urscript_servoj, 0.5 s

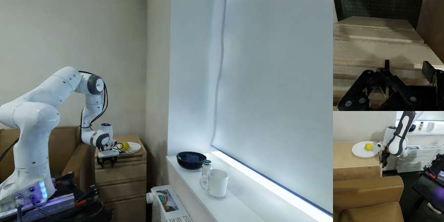R joints 19 51 7 -118 5 179 -42, 513 276 118, 10 17 -98, -84 54 1, 60. Camera -207 -846 709, 78 61 -13, 62 -79 0
servoj([0.3322, 0.8974, 0.1249, -2.0604, 0.0951, 3.1208, -0.7319])
rq_move(75)

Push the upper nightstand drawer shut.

servoj([0.1927, 0.7788, 0.1831, -2.2736, 0.0904, 3.2199, -0.7922])
rq_move(58)
